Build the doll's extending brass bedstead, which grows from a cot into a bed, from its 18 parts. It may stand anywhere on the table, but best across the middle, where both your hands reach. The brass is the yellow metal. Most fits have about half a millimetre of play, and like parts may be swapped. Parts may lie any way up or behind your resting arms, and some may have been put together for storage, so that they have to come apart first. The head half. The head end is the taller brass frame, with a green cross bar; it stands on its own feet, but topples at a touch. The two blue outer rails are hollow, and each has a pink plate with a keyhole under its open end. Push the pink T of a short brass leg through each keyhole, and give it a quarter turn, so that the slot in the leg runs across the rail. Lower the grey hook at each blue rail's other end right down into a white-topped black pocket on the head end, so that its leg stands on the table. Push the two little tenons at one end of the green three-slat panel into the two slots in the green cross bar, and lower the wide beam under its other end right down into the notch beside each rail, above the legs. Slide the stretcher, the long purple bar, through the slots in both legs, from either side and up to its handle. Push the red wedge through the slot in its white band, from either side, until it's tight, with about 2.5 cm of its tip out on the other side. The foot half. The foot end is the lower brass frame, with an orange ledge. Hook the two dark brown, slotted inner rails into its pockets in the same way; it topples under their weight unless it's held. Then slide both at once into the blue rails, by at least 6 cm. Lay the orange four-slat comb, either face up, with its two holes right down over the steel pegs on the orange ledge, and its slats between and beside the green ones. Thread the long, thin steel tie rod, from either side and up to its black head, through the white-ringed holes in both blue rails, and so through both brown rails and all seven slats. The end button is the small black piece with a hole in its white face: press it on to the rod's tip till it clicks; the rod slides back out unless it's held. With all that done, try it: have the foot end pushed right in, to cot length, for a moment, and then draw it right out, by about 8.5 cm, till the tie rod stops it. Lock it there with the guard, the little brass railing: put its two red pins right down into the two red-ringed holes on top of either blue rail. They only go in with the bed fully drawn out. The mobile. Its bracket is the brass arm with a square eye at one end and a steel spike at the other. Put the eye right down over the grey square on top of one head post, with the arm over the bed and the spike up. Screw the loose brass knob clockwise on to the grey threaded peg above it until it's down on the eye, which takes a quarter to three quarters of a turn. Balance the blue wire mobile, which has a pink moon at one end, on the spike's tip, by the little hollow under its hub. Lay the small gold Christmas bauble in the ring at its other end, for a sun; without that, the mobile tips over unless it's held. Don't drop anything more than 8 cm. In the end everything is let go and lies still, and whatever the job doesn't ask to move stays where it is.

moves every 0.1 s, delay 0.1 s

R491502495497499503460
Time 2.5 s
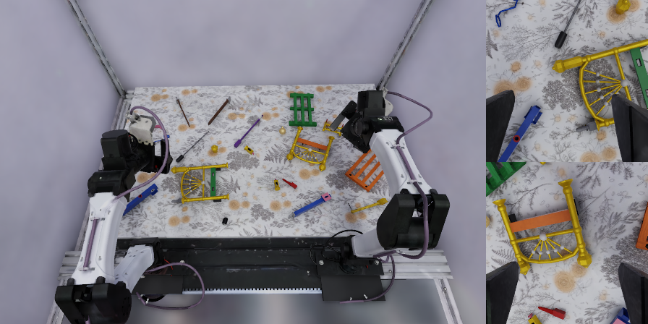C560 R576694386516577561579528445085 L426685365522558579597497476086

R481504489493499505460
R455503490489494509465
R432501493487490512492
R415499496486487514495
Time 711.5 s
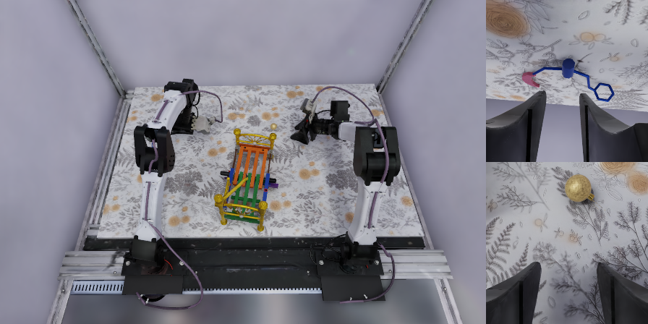C560 R540730420415539535538500593049 L419729418469595504499504400030

R476502502497483501500 L495508499
R480501499497486501500 L497506499
R484500499497488502500 L499506497
R484498503499489502500 L499505498
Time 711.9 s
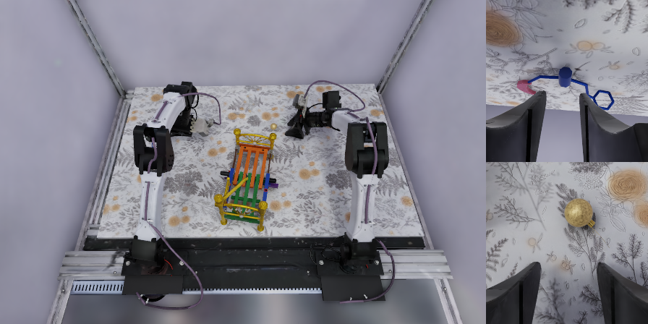C560 R535730424411540522524500597049 L418730419469595505499505400030

R485498503499490502500 L499505497
R486498501499492502500 L499504498
R487497501499494502500 L500503498
R488496502500495503500
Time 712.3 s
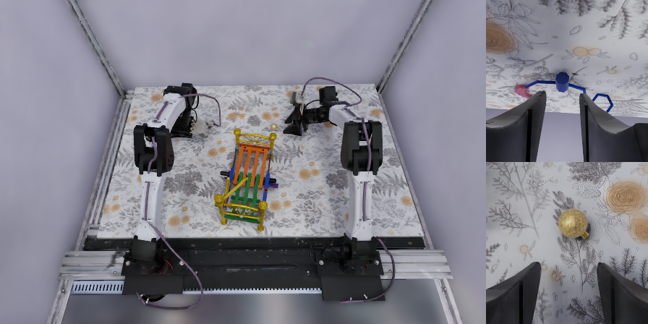C560 R534730425410540518519500598049 L418731418469595503498503400030

R489495504501495503500
R489495504501496503500
R490496502501496502500 L500498499
R491497499500497502500 L500498500
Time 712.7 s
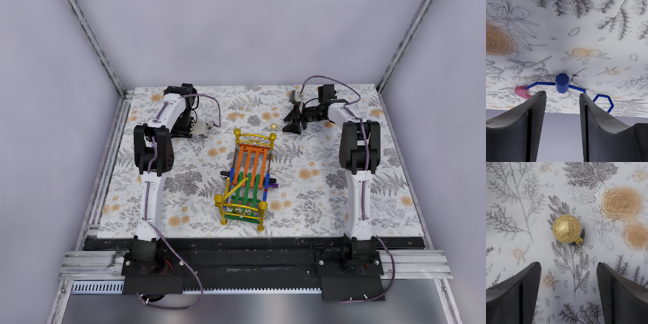C560 R533730427410539517518498598049 L418732418469595503497503400030

R491497499500497502500 L500498500
R491497499500497502500 L500497501
R492496499500497502500 L500497501
R492497499500497502500 L500497500
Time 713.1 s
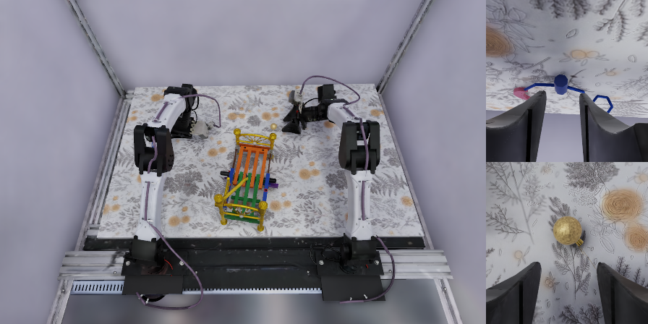C560 R532729427409539516517498599049 L417732418469595503497502400030

R495498499 L500497501
R498500499 L500497501
L500497500
L500497500
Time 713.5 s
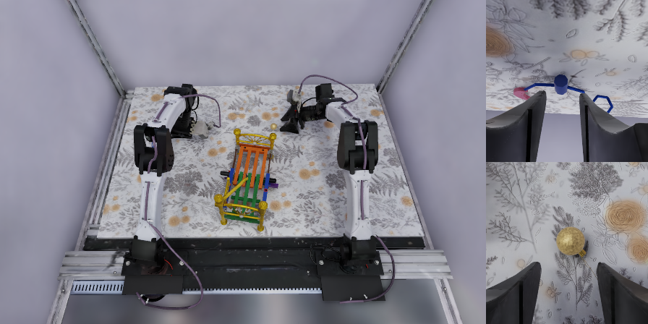C560 R530729427408538514515499599049 L417732418469595503497502400030

L500497501
R501499501 L500497500
R501499501 L500497500
L500497500
L500497500
L500497500
L500497500
L500497500
R499500501 L500499501
R498501502
R493502503 L499503501501499500500
R489504504 L498506502
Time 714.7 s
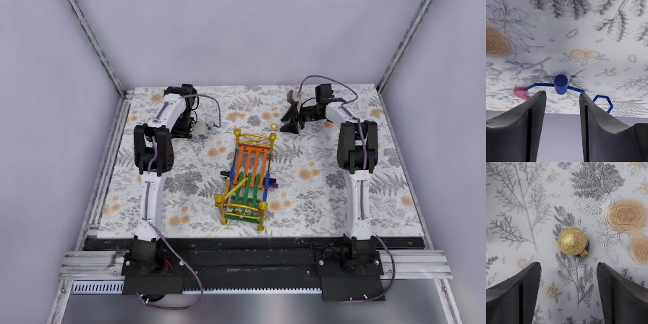C560 R530729427408538514515498599049 L417732418469595503497502400030

R489504503 L498506502
R487507503 L497506502
R488509503 L497507502
R489510503 L497508501501499500500
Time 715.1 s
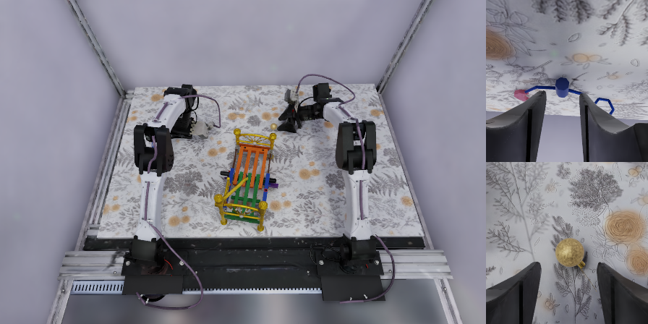C560 R527729428408536514514498599049 L417733418469595504498503400030

R492510503 L497507501
R492509504 L498506502
R492509504 L498503503
R492509505 L498502503
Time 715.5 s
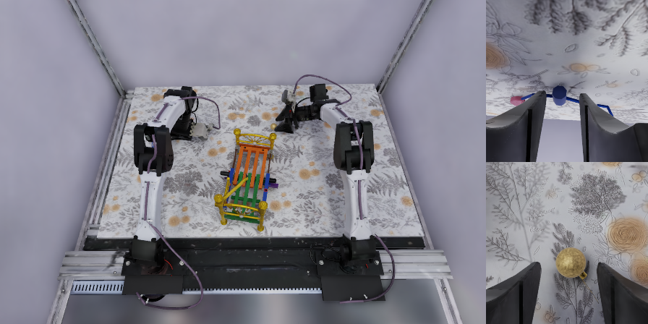C560 R525730428408536514514498599049 L417735418469595504498503400030

R493509504 L498502502
R495507504 L499502501
R498506505501502497500 L499502501
R500505505501502497500 L499502500
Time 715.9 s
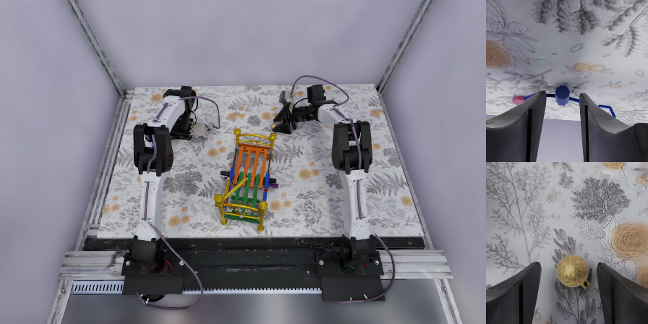C560 R523731428407536513513499599049 L416735419469595504498504400030

R500506504501502497500 L499502500
R500506504500502497500 L499502500
R500505503
R499505502
